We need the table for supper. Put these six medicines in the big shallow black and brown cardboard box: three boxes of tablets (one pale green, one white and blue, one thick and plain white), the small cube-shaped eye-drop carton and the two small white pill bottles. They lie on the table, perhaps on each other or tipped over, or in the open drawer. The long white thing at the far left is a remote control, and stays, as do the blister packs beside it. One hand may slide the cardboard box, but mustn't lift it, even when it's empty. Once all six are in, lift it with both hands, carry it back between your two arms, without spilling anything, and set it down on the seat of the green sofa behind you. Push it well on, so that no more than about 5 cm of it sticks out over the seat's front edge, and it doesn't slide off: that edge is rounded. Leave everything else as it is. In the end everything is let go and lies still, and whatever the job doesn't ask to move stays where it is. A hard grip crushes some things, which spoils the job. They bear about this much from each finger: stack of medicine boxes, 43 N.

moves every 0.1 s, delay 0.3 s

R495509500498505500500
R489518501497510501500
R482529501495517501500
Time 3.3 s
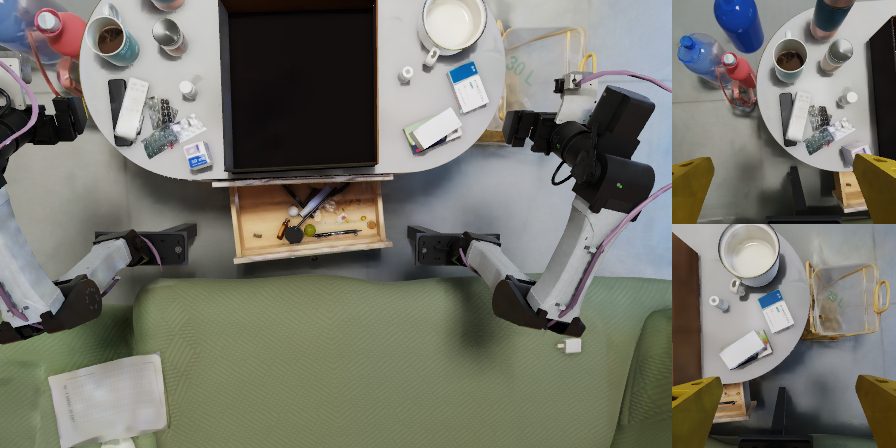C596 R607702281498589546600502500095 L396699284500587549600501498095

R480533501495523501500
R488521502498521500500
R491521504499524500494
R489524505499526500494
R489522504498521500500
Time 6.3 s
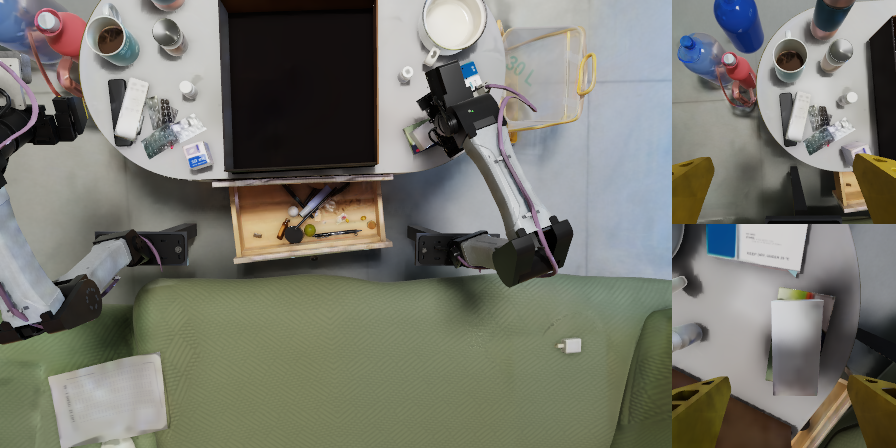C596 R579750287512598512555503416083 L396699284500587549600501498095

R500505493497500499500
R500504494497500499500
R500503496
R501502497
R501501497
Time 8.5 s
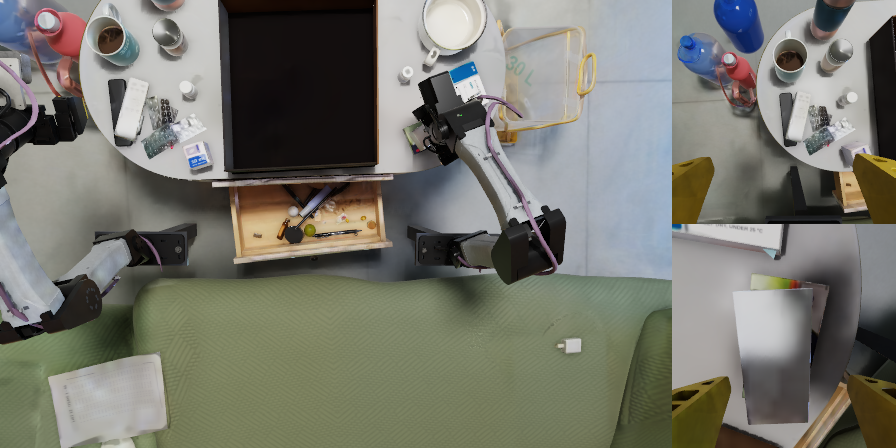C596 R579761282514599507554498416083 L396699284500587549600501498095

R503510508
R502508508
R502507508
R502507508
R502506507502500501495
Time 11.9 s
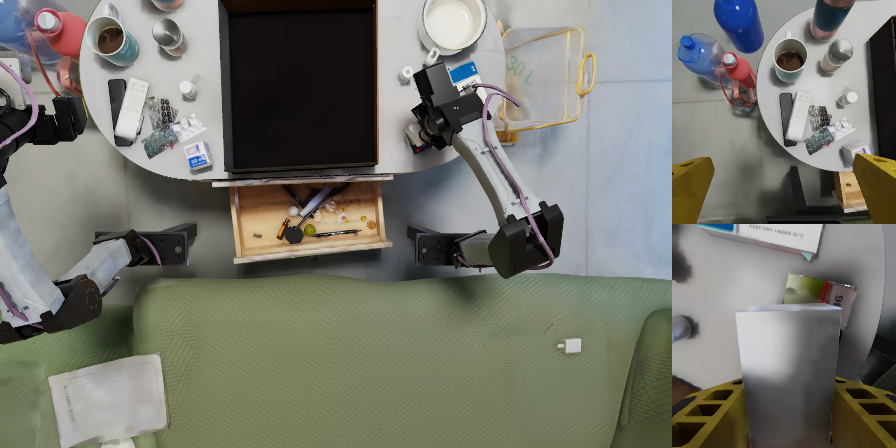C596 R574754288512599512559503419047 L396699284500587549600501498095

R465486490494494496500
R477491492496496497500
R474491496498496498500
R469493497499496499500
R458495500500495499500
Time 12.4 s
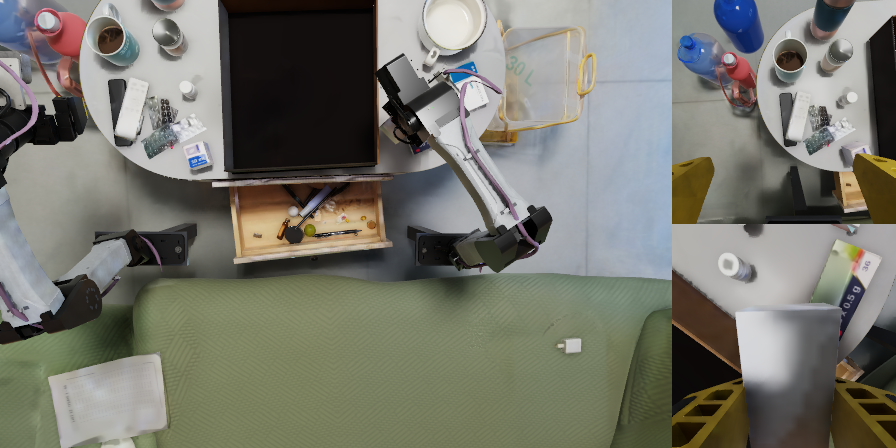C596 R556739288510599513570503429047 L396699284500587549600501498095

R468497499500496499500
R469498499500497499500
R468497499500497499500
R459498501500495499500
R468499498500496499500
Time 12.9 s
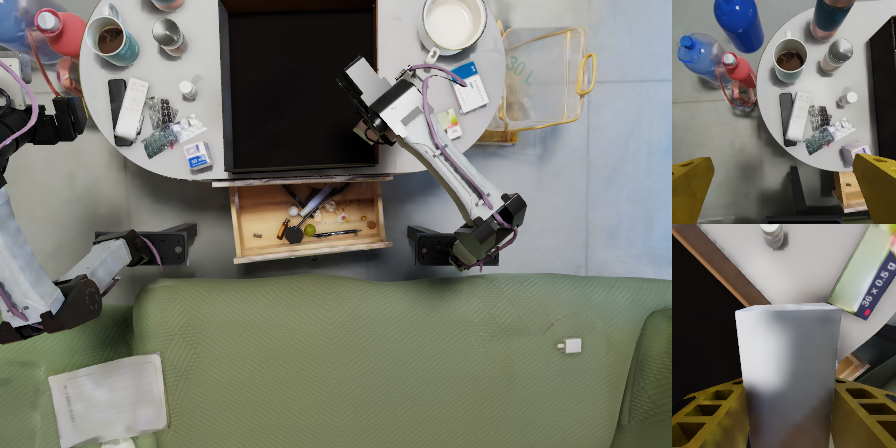C596 R542738287509599513576502435047 L396699284500587549600501498095

R473509497499495498500
R477517498499494498500
R470523500500492499500
R474532501501491500500
R481536503502490502500
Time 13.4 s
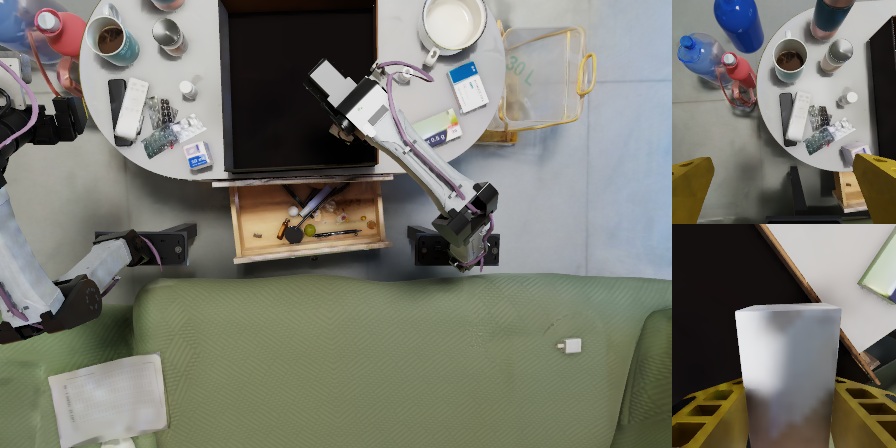C596 R529740288509599513580501440047 L396699284500587549600501498095

R489537504502491502500
R491526505503493502500
R488518508504494504500
R489516507504495504500
R492517505503496503500
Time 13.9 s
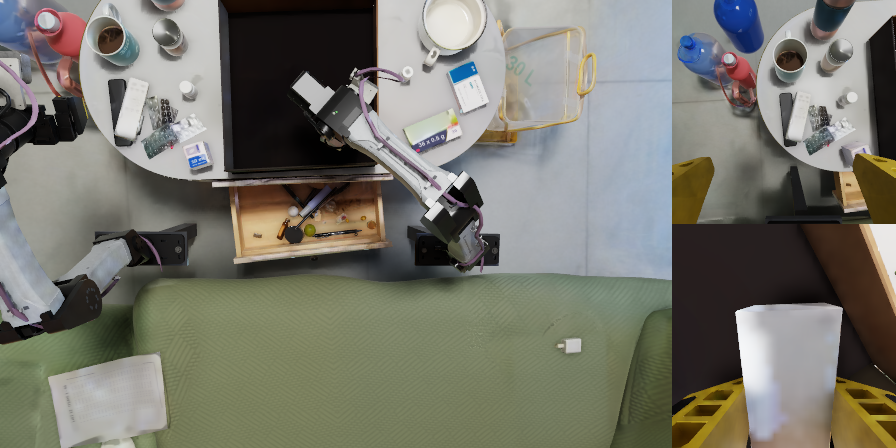C596 R524756286511599510585496448047 L396699284500587549600501498095

R493514504503496502500
R492510504503497503500
R492509504502498502500
R494508503
R494508503
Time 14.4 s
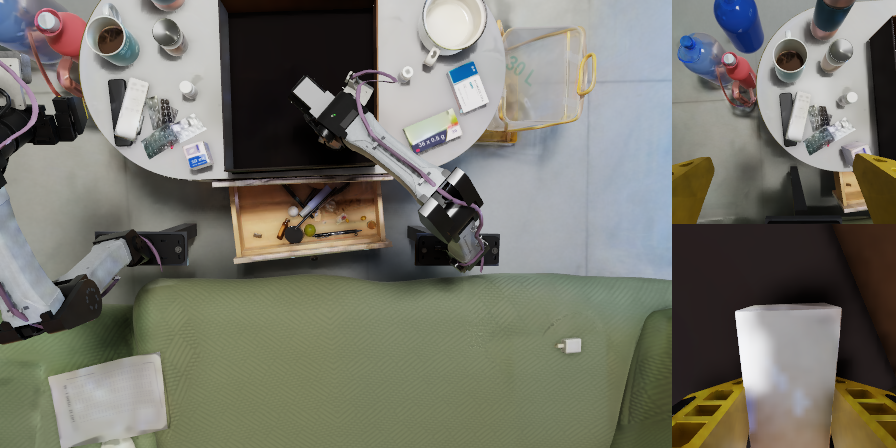C596 R523763287509599513588498452047 L396699284500587549600501498095

R496511501
R496512501
R497510501
R496507501
R497504500
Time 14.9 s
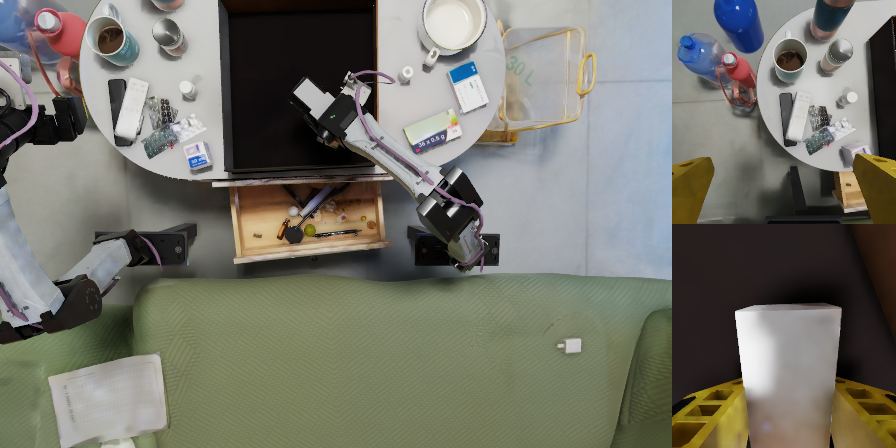C596 R522766287507599514588500452047 L396699284500587549600501498095

R497503500
R497503500
R497503500
R497502500
R497501500
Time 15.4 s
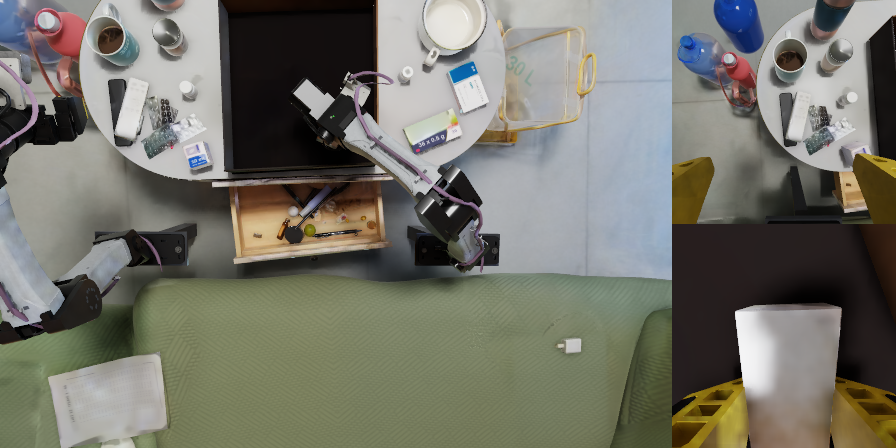C596 R522767287507599514588501452047 L396699284500587549600501498095

R497501500
R497501500
R498501500
R498501500
hold
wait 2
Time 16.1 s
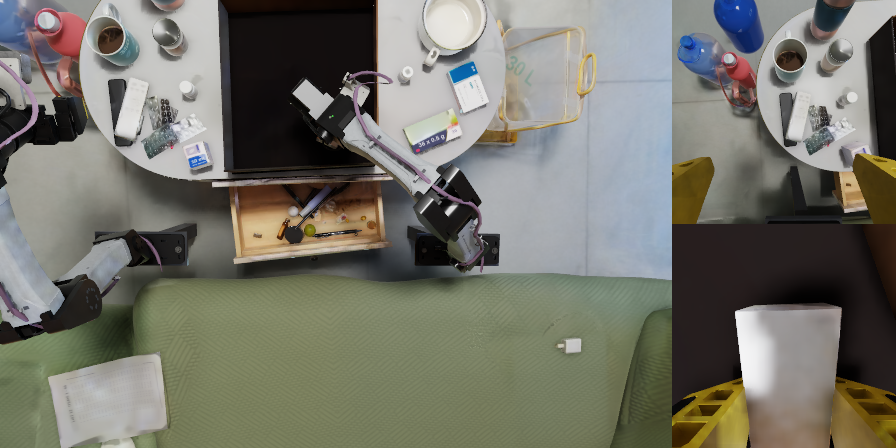C596 R522767287508599514588500453047 L396699284500587549600501498095

hold
hold
R499501499500500501520
R499501499500500501520
R500500499500500501512
R504497500
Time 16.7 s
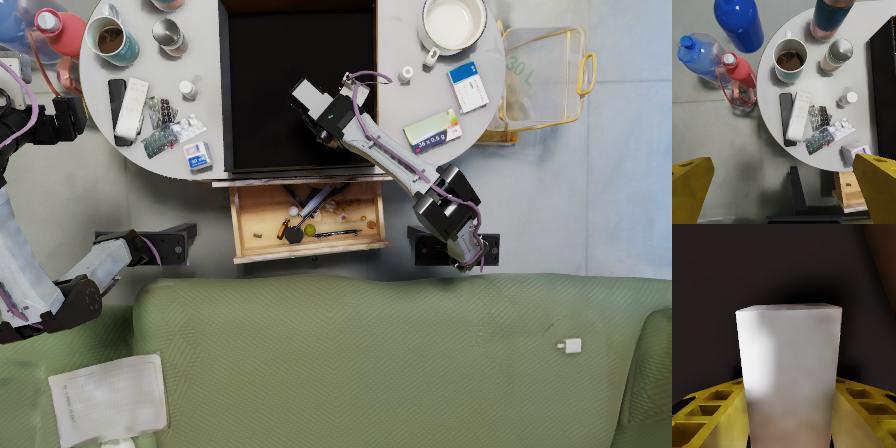C596 R521768287508599514588500453051 L396699284500587549600501498095

R505497501
R504496501
R502479502501504500500
R502464501502507500500
R507443501503512499500
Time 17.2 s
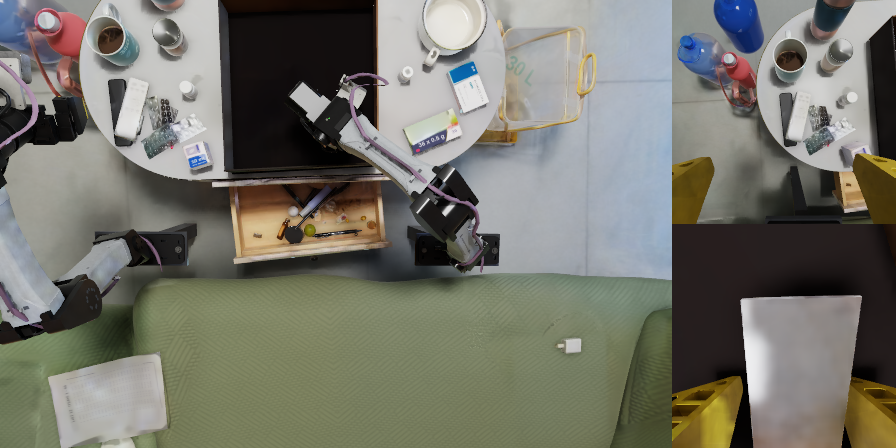C596 R520769287507599514589500454066 L396699284500587549600501498095

R514429501505516498500
R532433498505521496507
R546442495505524494507
R557461493504525492511
R560475495504524491508
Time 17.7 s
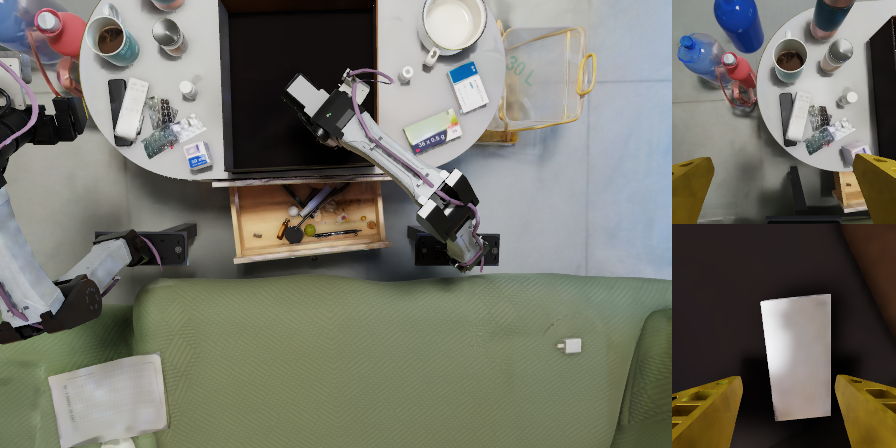C596 R520756288507599515584502446068 L396699284500587549600501498095

R554486495504521491500
R551491496505519492508
R550491497506519494508
R550491498506519495500
R549494501508519495508
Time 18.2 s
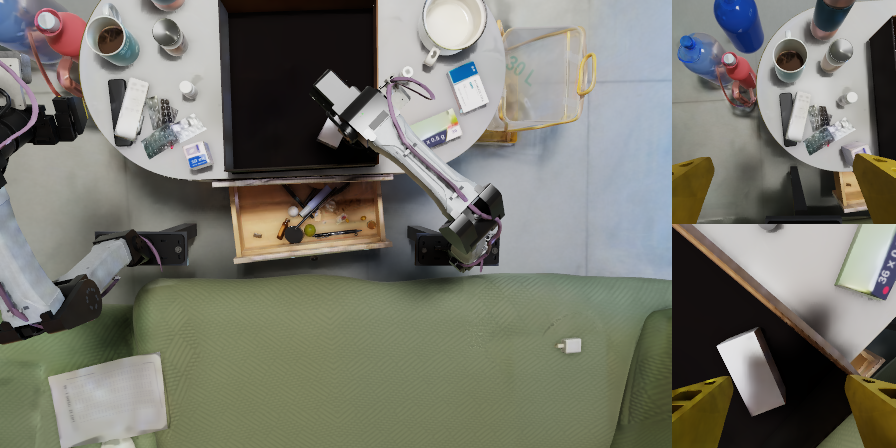C596 R539746285519597514565498424083 L396699284500587549600501498095

R547500502508519495507
R543503502508517495500
R540508503507512497500
R536510504507506498500
R532511504506503499500
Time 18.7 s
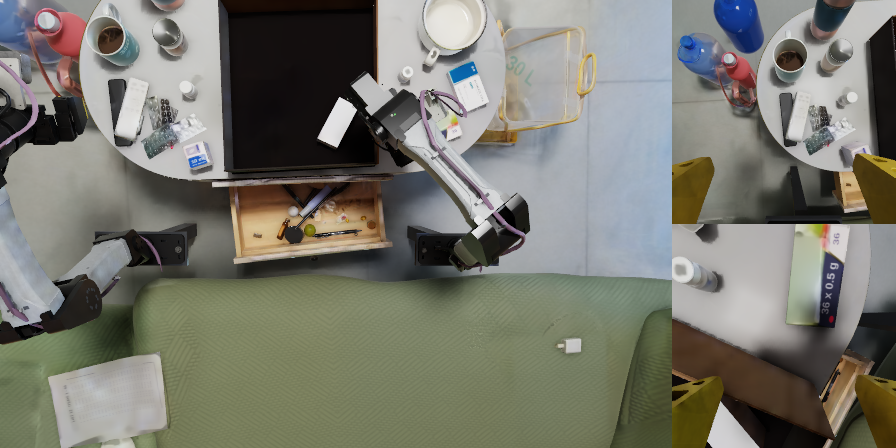C596 R557747283527596510547496412094 L396699284500587549600501498095

R526509506506500499500
R517504508506499499500
R514503508505498499500
R512502508505498499500
R513502506504498499500
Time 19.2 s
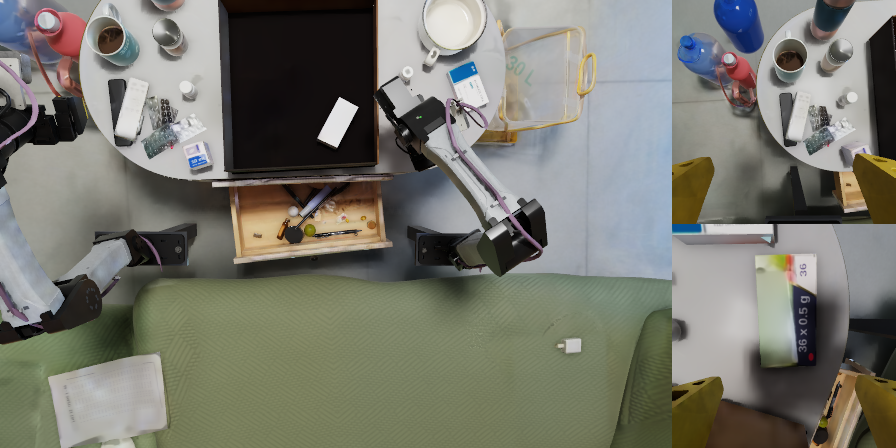C596 R570754281530595509538497408094 L396699284500587549600501498095

R512501505504499498500
R511500505504499498500
R511500504504499498500
R512500504504499498500
R512499504504499498500
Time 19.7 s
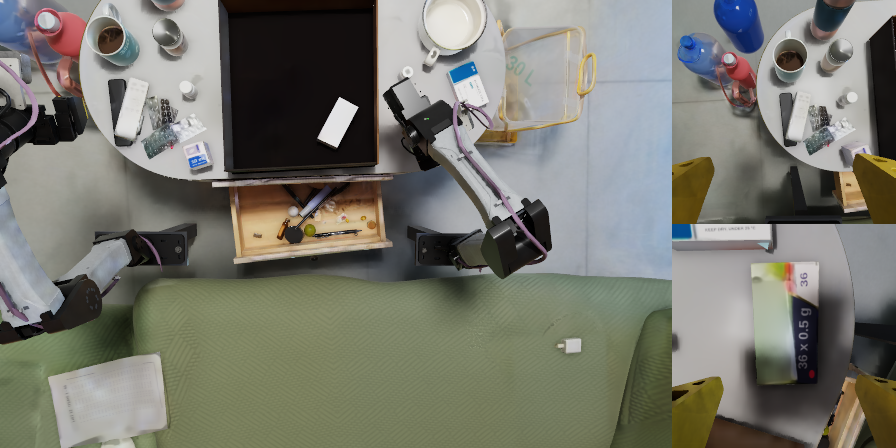C596 R573758282529595510539498408094 L396699284500587549600501498095

R509497505504499498500
R507495505504499498500
R506494505504499498500
R506494504503499497500
R507493503503499497500
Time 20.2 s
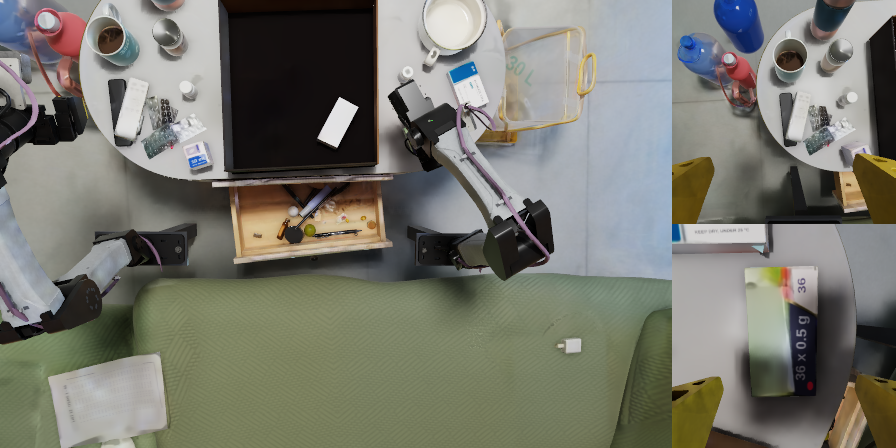C596 R575760282528595511539499408094 L396699284500587549600501498095

R507493503503500497500
R506494502502500498500
R504496501
R503499500
hold
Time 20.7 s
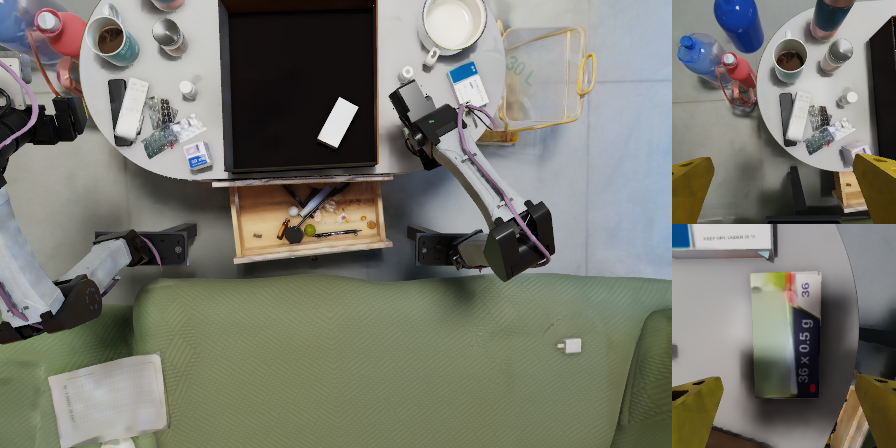C596 R576759283529595513540501408094 L396699284500587549600501498095

hold
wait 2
R504511501
R508521503500501500500
R507522504
R504522507
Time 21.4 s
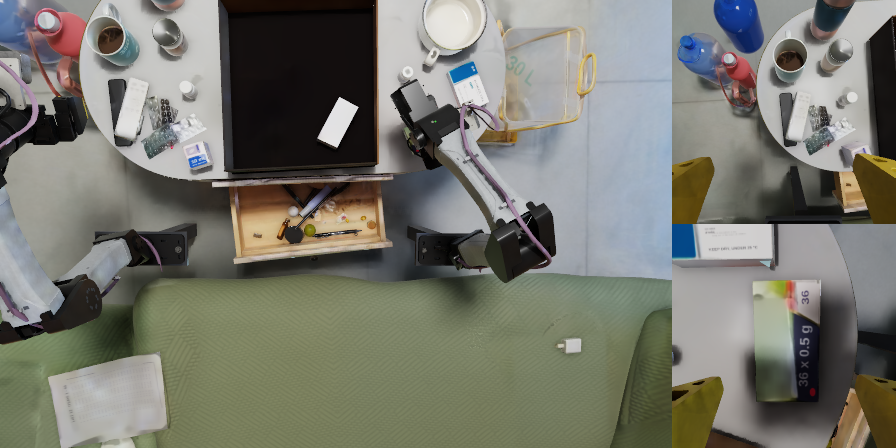C596 R577759283530594514540501408094 L396699284500587549600501498095

R501522510
R502524509
R501519507
R500516507
R500515507
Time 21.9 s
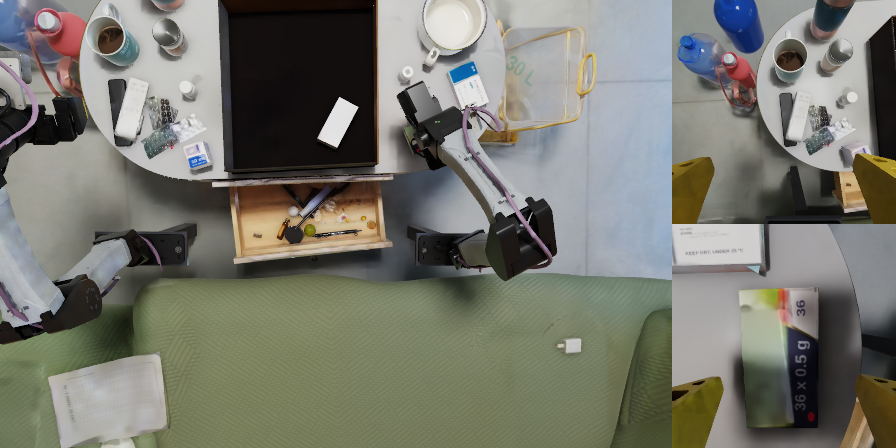C596 R581765283530594513539500408094 L396699284500587549600501498095

R501516505
R501517504
R501515504
R501515504
R501515504
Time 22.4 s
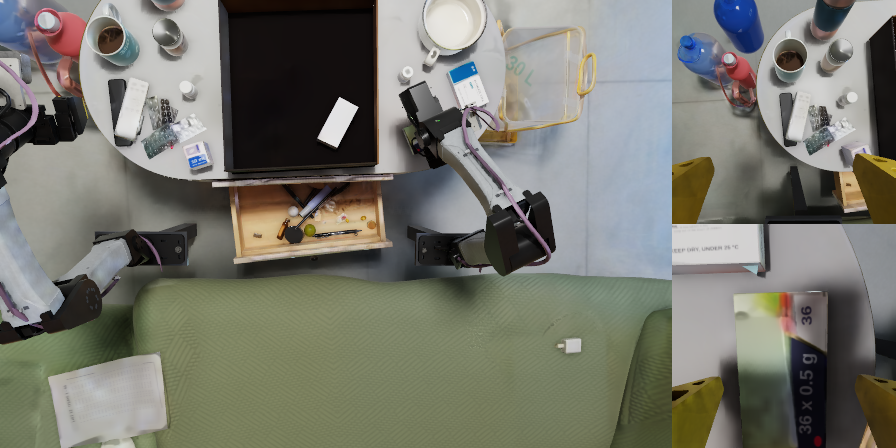C596 R582769284530594514539501408094 L396699284500587549600501498095

R500513504500500500495
R499510503500500500495
R499508503500500500492
R499508502499500500492
R499508502499500500492
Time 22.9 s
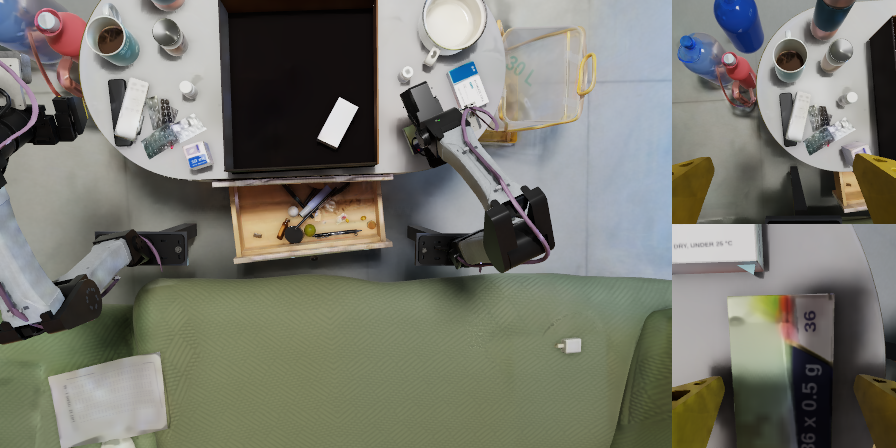C596 R583772284530594514539501408091 L396699284500587549600501498095

R499508502499500500492
R499506502500500500492
R499503501500500500492
R499501501500500500492
R500501499500500500492
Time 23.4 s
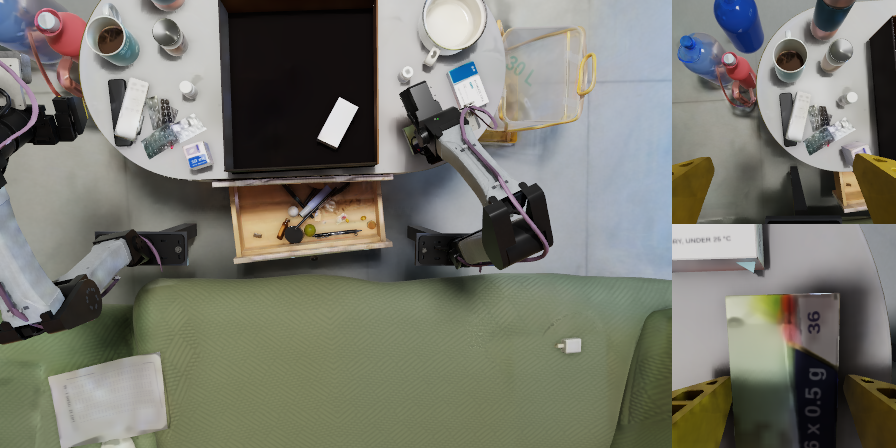C596 R583773285530594513539501408075 L396699284500587549600501498095

R500500499500500500492
R499500500500500500492
R500500499500500500492
R500500499500500500495
R500500499500500500506
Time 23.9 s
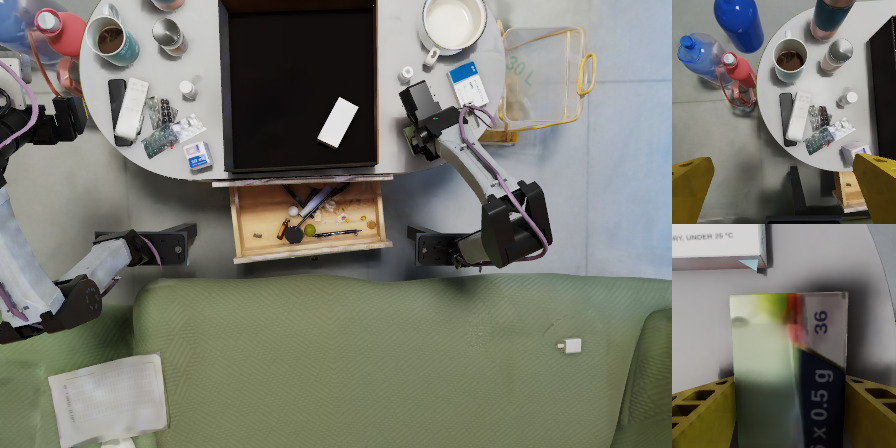C596 R582774285530594514539501408066 L396699284500587549600501498095

hold
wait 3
R495487502500497500500 L508510502
R489473505500493500500 L516520505
R485460508500490500500 L523529507500500500492
R482451511501487500500 L525527509503499500492
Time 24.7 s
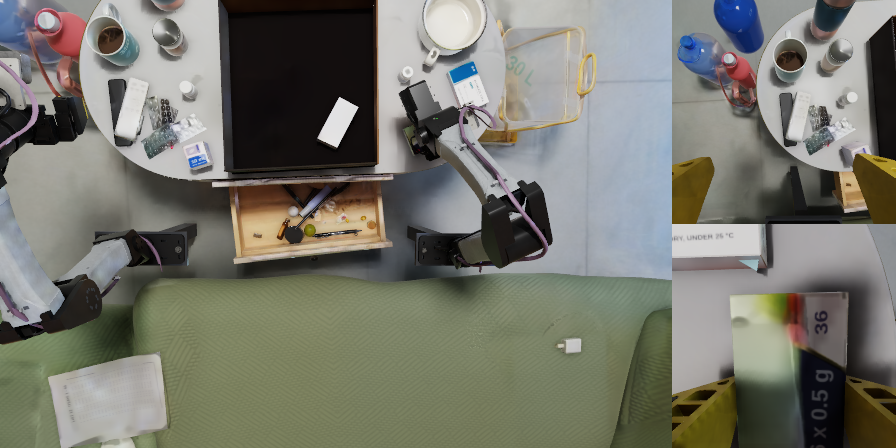C596 R582773285530594514539501408065 L396700284500587549600501498095

R482447508500486500500 L523524512505497501495
R489460502499490500500 L513513511506496501500
R488462501499489499500 L513513512506495501494
R486461502498488499500 L515516513506495500494
R479454506499486500500 L521524512505496500500
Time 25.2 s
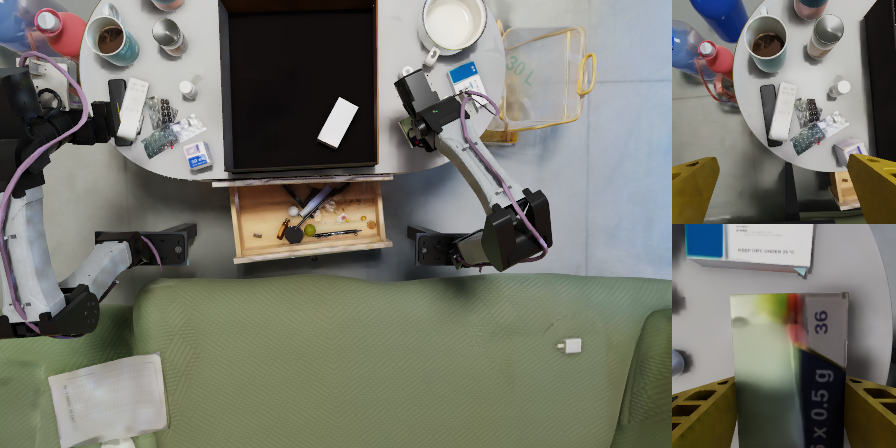C596 R576760291528594519550503413065 L407714285503589545600500494087

R484463505500489500500 L515516510505497500500
R483473503498488499500 L515515511505496500494
R482480503496486498500 L517517513506496500494
R476478509497484499500 L523524512505497500500
R472480512499482500500 L524529513504497500494
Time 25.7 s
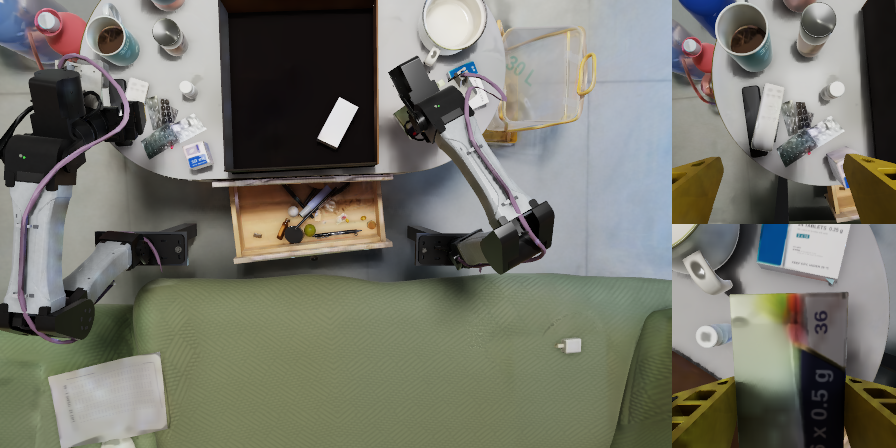C596 R570748294525594523560504420065 L414723287502589545600500495081

R472484510498481500500 L524529515504496500494
R472488509498481500500 L524529517504496500500
R470491511498480500500 L524531516504496500494
R467493513498480501500 L524530516504496500494
R466495513498480501500 L524529516504496500500
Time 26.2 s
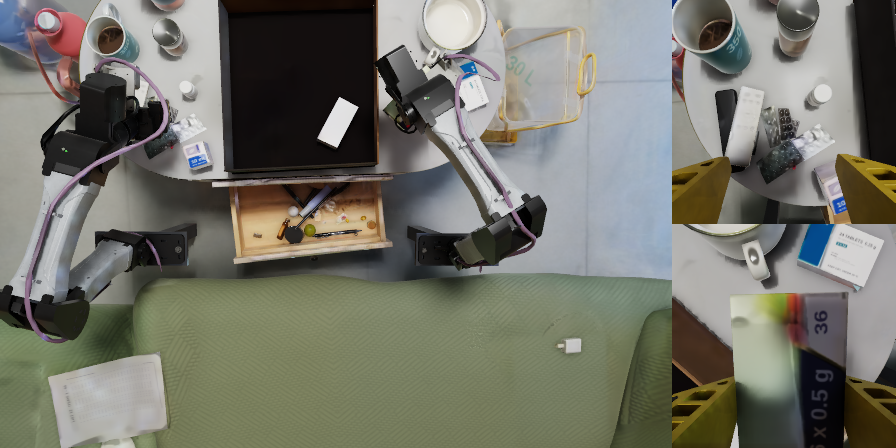C596 R562742299522594526574502432065 L424734289502589546600501494071

R461496515498478502500 L523527516504496500500
R457496517498477502500 L521526515505496500500
R464495513499481502500 L514519512504496500500
R462496514499480502500 L507510509504496500500
R461496514498478502500 L501502507504496500500
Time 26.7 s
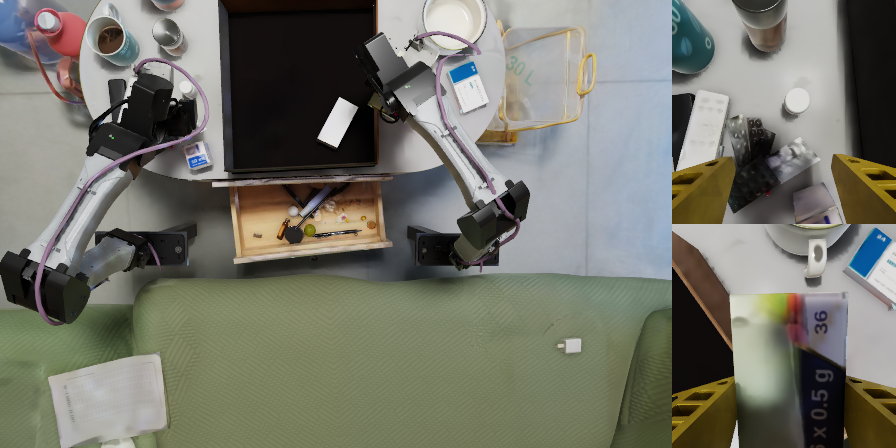C596 R551741305518594530587499451065 L435747292502589546600501494066

R464495513499481503500 L499500505503497500500
R462497512498480503500 L499502502
R460497512498478502500 L499502501
R462496513499480503500 L498502500
R461502511498478502500 L499502500
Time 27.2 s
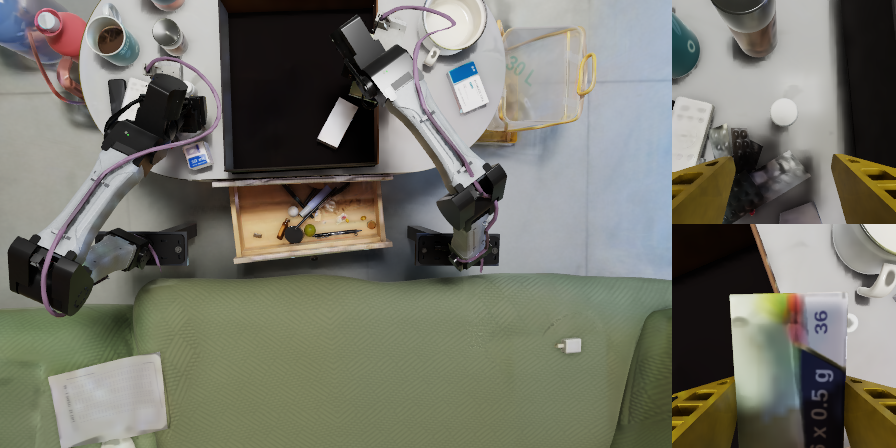C596 R538741313511594532596498472065 L438751295502587549600500496066

R461506510497476502500 L499502500
R460515512497476502500
R462525509497478502500
R473521501497483501500
R480525498498489503500
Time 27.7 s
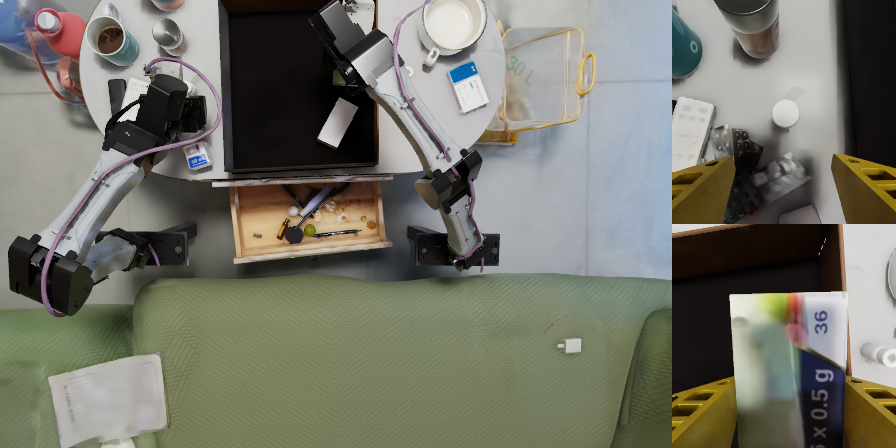C596 R525743320503594535600499496065 L437751295500587550600501498066

R483526500500493505500
R484529501501496506500
R481509505505497509500
R479497509507497511500
R479493508508497511500
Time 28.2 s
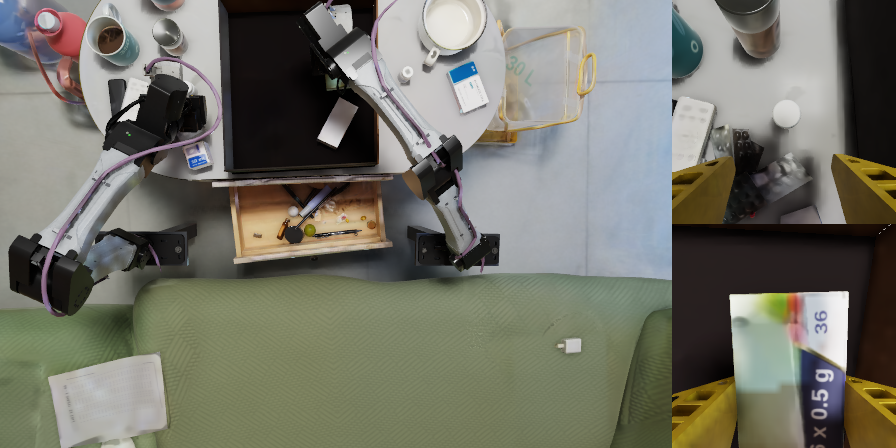C596 R522760320504596526599493510065 L437751295500587550600501498066

R481491506507498510500
R482488505506498509500
R483490505505498508500
R484492503504498508500
R485494501503498507500
